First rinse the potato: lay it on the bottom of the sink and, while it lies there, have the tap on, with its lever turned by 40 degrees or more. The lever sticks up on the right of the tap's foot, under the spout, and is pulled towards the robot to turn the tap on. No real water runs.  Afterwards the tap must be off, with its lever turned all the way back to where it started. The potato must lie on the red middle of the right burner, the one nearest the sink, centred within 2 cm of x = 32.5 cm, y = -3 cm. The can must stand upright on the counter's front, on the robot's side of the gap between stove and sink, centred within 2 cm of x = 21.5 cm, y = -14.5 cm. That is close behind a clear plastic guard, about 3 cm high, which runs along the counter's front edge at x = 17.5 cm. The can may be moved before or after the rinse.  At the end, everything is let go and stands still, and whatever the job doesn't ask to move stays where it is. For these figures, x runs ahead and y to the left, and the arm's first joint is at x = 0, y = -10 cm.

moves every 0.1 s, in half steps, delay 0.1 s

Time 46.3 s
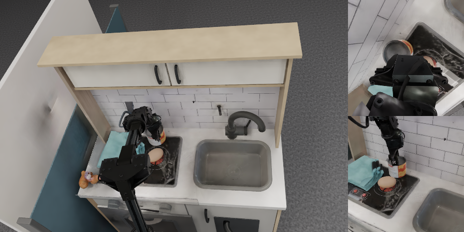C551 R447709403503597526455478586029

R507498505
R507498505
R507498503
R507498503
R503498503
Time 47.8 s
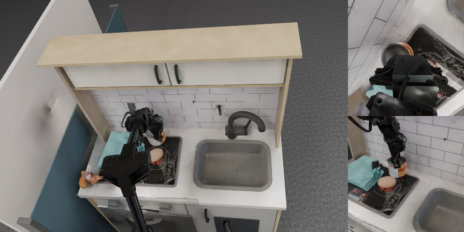C551 R447713405504597525454479586029

R496516494484500502500
R498514490474502504500
R498512490465502507500
R497512497473500506500
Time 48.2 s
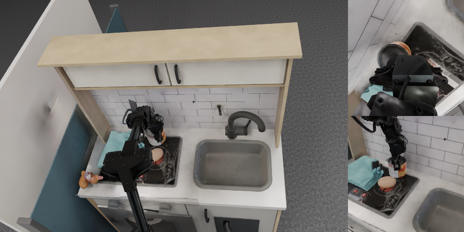C551 R447715405504599516454488588029

R497514497482500505500
R496508494489500504471
R497508492495500502471
R497508492495500502486
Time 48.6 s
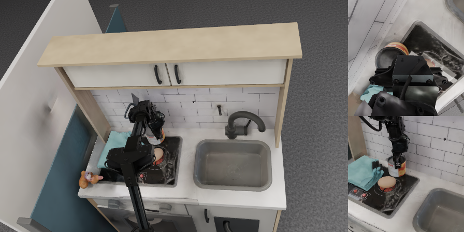C551 R448715405502600505455496589010

R494506493495500502495
R495506491495500502495
R495506491495500502495
R497506492
R496504494
R496502494
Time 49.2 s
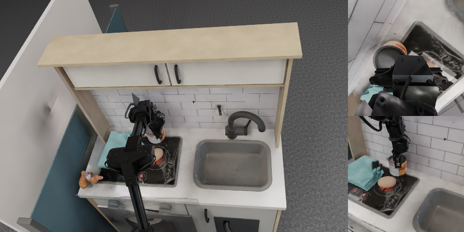C551 R448715405501600505455496589006

R498504495
R500502496
R500502496
hold
R514486493498498499495
R527470488500494500495
R549476486502490501495
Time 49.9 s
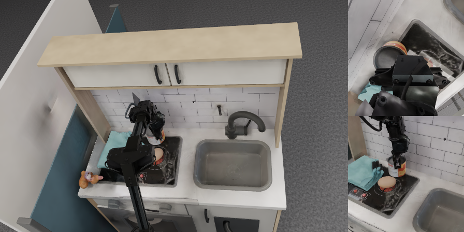C551 R448715404501600501453499588006

R572480490504488500495
R573484492505492498495
R572484485507490499495
R570484478507484499495
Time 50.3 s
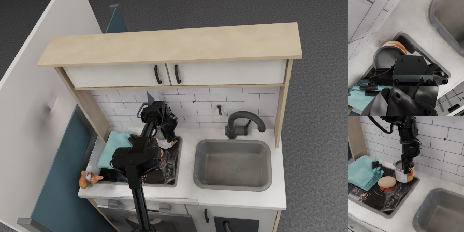C551 R458715400500600499445501584006

R565484480510488498495
R555482467510488498495
R546482454510482498495
R539482449510482498495
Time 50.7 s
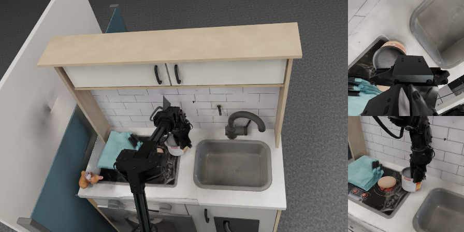C551 R469715391499600496433502574006

R529480447511484496495
R517478444511486496495
R513478445512484497495
R514478443513484495495
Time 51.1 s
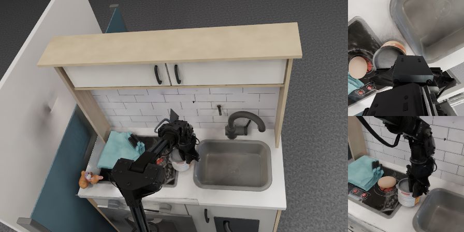C551 R473715376499600495423502564006

R514480443513484495495
R513480445513484495495
R514482473511494494495
R513488480511494494495
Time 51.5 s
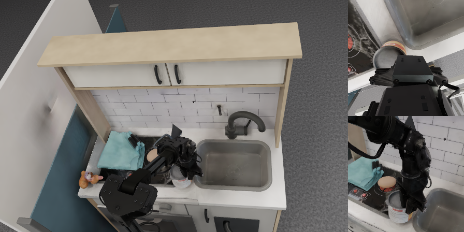C551 R474714363498600495416501554006

R511494474511488496495
R513494471511492496495
R513492480511494494495
R511490496511498494495
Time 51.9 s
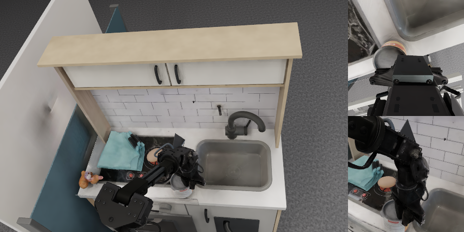C551 R474714356498600495412501548006

R508498506511500494495
R509504510511500494495
R508506508509500495495
R507506509509500495495
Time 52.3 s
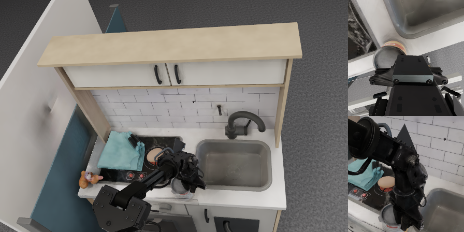C551 R475715354499600497412500547006

R507506509509500495495
R507506509509500495495
R509508510509500495495
R509506510508500497519
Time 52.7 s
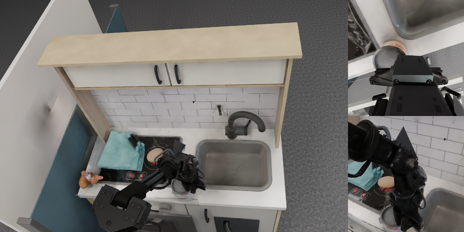C551 R475717354500600499412500547006

R507504509506500496519
R508504508506502496513
R502504510506498496500
R502504510506498496500
